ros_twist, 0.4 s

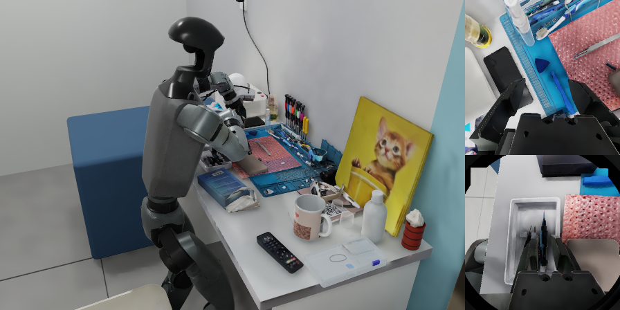R 152 185 26, -17 55 -82, 99 11 -13, 19. L 308 325 65, 44 -16 -88, -44 -89 -6, 71. Camera -248 -1051 739, 30 82 -49, 94 -35 0

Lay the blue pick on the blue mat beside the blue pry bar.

right_twist: {linear: {x: 0.023, y: -0.025, z: 0.075}, angular: {x: 0.30, y: 0.01, z: -0.06}}
right_gripper: {position: 0.062}
left_twist: {linear: {x: -0.038, y: -0.003, z: 0.034}, angular: {x: -0.02, y: 0.00, z: 0.00}}
left_gripper: {position: 0.082}
